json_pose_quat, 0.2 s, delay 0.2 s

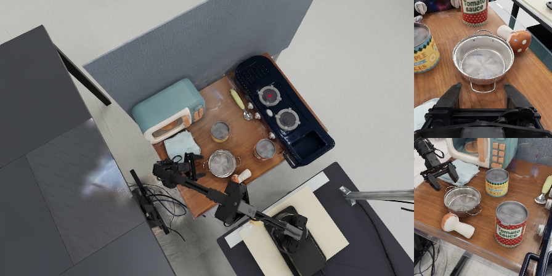R 321 145 40, -30 -75 -59, -93 36 2, 48. Camera 216 176 889, 21 -12 -97, -50 -87 0
{"arm": {"position": [0.321, 0.145, 0.040], "rotation": [0.379, 0.508, -0.732, 0.251], "gripper": 0.048}}

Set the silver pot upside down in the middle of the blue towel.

{"arm": {"position": [0.318, 0.135, 0.033], "rotation": [0.383, 0.504, -0.732, 0.250]}}
